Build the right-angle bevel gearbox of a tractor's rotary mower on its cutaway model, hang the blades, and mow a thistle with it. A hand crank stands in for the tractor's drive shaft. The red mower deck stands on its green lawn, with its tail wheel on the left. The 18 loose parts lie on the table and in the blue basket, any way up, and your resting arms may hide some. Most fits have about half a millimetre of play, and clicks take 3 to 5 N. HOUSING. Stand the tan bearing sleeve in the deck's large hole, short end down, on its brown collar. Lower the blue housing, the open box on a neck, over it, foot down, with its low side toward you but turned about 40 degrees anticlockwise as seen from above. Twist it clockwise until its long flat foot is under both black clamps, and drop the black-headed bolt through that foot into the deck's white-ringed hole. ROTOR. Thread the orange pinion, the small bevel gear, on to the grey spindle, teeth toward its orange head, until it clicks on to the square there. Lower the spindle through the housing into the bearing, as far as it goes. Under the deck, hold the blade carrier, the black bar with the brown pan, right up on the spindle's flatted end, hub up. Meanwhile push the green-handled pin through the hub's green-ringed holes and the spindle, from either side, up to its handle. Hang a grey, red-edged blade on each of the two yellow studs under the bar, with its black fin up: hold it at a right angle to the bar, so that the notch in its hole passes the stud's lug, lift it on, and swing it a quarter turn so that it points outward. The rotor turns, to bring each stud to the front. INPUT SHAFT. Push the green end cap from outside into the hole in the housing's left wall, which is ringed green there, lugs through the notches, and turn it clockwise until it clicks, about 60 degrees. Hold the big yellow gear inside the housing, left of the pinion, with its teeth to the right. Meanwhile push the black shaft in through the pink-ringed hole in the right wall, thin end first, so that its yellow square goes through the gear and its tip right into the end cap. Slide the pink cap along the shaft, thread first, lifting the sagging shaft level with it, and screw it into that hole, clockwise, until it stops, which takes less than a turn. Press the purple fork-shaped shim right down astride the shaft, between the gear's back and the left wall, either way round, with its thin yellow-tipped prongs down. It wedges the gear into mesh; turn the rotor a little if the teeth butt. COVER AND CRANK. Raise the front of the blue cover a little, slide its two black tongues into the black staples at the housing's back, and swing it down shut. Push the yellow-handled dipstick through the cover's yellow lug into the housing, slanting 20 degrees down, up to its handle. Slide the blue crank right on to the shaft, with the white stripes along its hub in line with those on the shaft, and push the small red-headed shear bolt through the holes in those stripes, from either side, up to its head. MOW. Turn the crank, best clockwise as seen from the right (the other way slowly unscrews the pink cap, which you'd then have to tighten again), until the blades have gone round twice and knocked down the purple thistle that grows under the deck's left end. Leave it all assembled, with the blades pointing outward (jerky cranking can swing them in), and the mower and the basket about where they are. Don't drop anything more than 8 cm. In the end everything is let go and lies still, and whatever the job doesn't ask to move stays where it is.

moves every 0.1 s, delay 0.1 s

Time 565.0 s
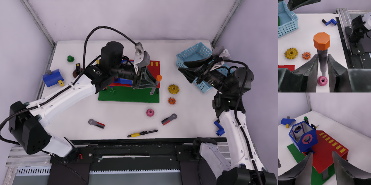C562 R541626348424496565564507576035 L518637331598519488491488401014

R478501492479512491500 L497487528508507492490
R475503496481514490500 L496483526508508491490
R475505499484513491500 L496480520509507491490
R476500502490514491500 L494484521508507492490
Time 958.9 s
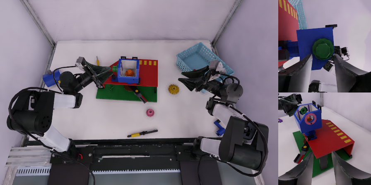C562 R547646348413487548548499588032 L465658363576491565495400492033

L497499507500500500488
L497499510
L497498512
L498499512
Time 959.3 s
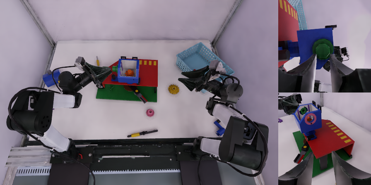C562 R547646348413487548548499588032 L463657363575490565495401491021

L499502511499501501480
L500505509498501501480
L501507508498501501487
L501508508497500501500
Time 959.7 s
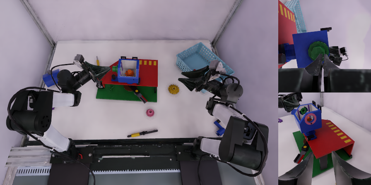C562 R547646348413487548548499588032 L463655364576489564494401489000

L501509508497500501500
L501509508497500501500
L501509507497500501500
L501507504
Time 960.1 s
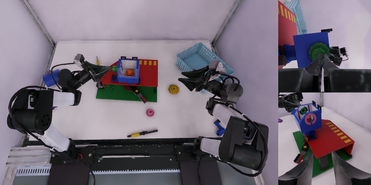C562 R547646348413487548548499588032 L463656365576490564495401491000

L500504502
hold
hold
hold
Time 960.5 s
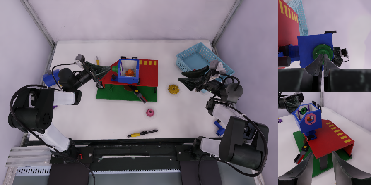C562 R547646348413487548548499588032 L463657366576491564495400492000

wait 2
L503500499
L506501499
L508501498
L509502497499499500500
L509502497
L510503496
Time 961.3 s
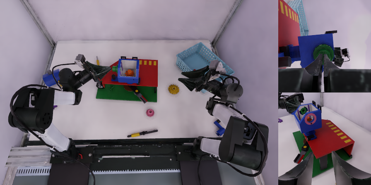C562 R547646348413487548548499588032 L464658366576491564496400492000

L510502496
L509501496
L509501496
L510500495
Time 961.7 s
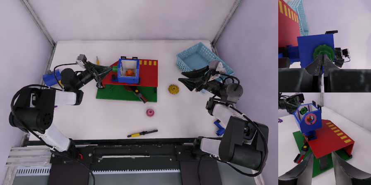C562 R547646348413487548548499588032 L465658366575491565496400492000

L512500494500501499500
L513499494
L514499493
L516499492
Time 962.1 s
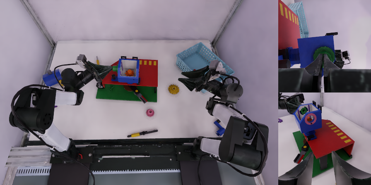C562 R547646348413487548548499588032 L465658367574491567496400492000

L516499492
L516499491500503500500
L516499490500504500500
L515500490500504500500
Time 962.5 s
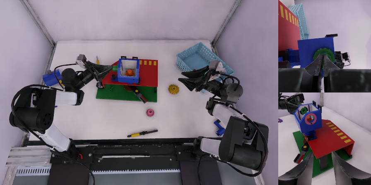C562 R547646348413487548548499588032 L465658368573491568496400492000

L516500489500504500500
L516500489500504500500
L515500489500504500500
L515500489500505500500
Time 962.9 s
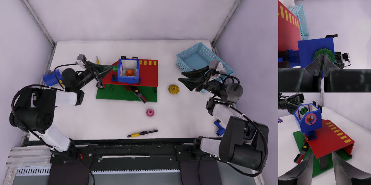C562 R547646348413487548548499588032 L465658368573491568496400491000

L515500489500505500500
L512500491500504500500
L509500493
L505500496500502500500
L502500498500501500500
L500500500
L499500497
L499500495500504500500
L498500493500505500500
L497499491500506500500
L500499491500505500500
L504499491500505499500
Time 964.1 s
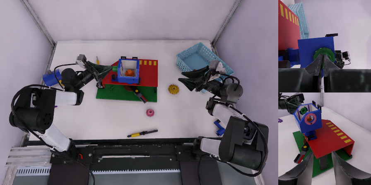C562 R547646348413487548548499588032 L465658367574491566496400492000

L508499490500506499500
L508499488500507500500
L510499486500508500500
L513499483500510500500
L516500480500512500500
L518500478500513500500
L520500475500515500500
L522501472499516501500
L524501470499518501500
L527501467499520501500
L529501465499521501500
L530502462499522501500
L530502462499523501500
L532502462499523501500
L533502461500522501500
L535502461499522501500
L536502461499522501500
L537502460499522501500
L538502460499522501500
L538502460499522501500
L538502460499522501500
L538502460499522501500
L538502460499523501500
L538502460499523501500
L538502460499523501500
L538502460499523501500
L538502460499523501500
L539502459499523501500
L540502458499524501500
L541502457500524501500
L542502456499525501500
L543502455500525501500
L543502454499526501500
L543502453500526502500
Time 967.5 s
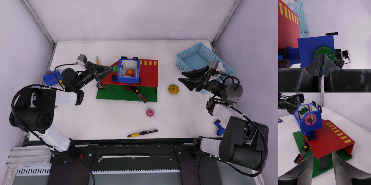C562 R547646348413487548548499588032 L466658366575491566496400492000

L542503452500526502500
L541503453500526502500
L541503453500526502500
L541503453500526502500
L541503453500526502500
L541502453499526502500
L541503453499526502500
L541503453499526502500
L540503453499526502500
L542503453499526502500
L543503452499526502500
L544503452499526501500
L545503452499526501500
